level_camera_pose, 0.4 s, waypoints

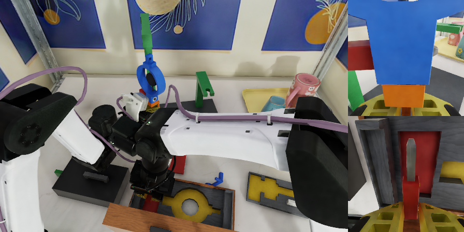R -69 535 244, -17 98 -6, 96 16 -22, 13. L -62 486 510, 70 4 71, 71 -1 -70, 8. Camera 606, -1 71 70, 100 1 0
R483634311483598494596516478013 L484621378570504571571499430008

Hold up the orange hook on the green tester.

R484635309485598490597512478000 L485621378570504572572499430000
